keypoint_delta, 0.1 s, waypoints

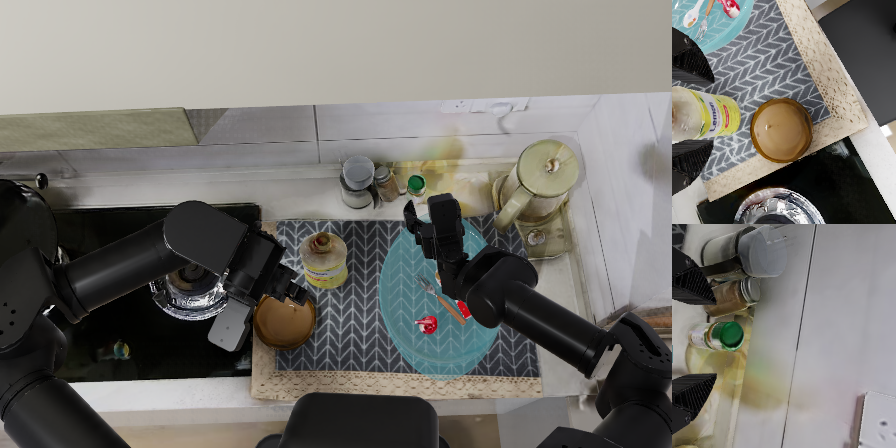R 175 1210 545, -9 55 83, 98 -10 17, 62. L -113 1080 316, 11 99 13, -89 4 45, 51. Camera 1381, -2 92 38, 100 2 0

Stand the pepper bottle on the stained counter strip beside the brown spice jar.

R502499499505502499496503497 L500500500496500502504500497
